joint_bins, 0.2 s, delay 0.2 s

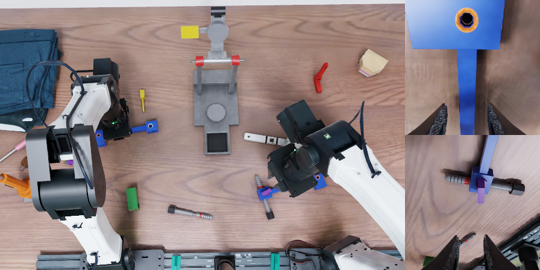R joints 26 78 56 -66 -16 89, 182 -110 120, -8 27 -96, -89 -45 -5, 19. L joints 2 113 72 -50 0 -97, 346 271 21, 0 0 -100, 98 18 0, 32. Camera 22 55 891, 33 0 -94, -1 -100 0

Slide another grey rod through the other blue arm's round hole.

128 128 128 128 128 128 55 128 128 128 128 128 128 88
